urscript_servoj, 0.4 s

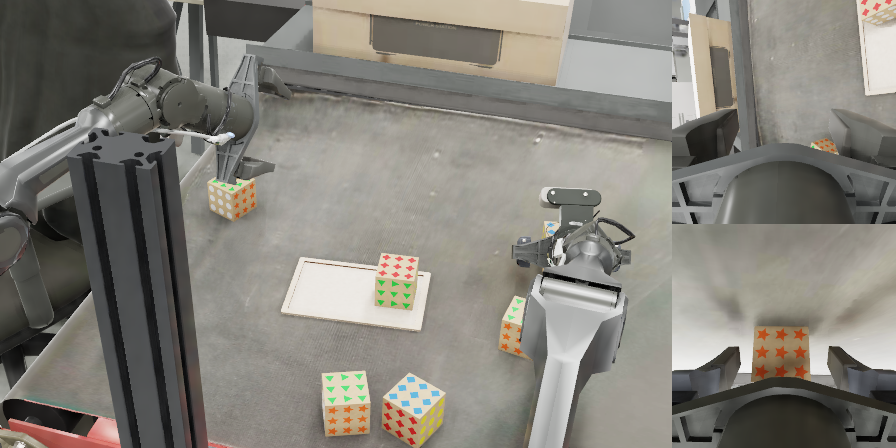R joints -4 132 -101 42 17 -50, 621 -294 37, 77 15 -63, -19 98 0, 86. L joints -24 99 -99 2 40 -101, 474 102 271, 76 -31 -58, -59 6 -81, 85. Camera -548 -284 913, 77 23 -59, 28 -96 0
servoj([-0.0749, 2.2975, -1.7547, 0.7326, 0.2942, -0.8700]) # right
rq_move(0) # right
servoj([-0.4108, 1.7213, -1.7286, 0.0290, 0.6917, -1.7620]) # left
rq_move(1) # left

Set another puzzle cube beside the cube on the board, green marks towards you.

servoj([-0.0737, 2.3225, -1.8661, 0.6982, 0.3127, -0.8205]) # right
rq_move(124) # right
servoj([-0.4113, 1.7252, -1.7250, 0.0350, 0.6832, -1.7651]) # left
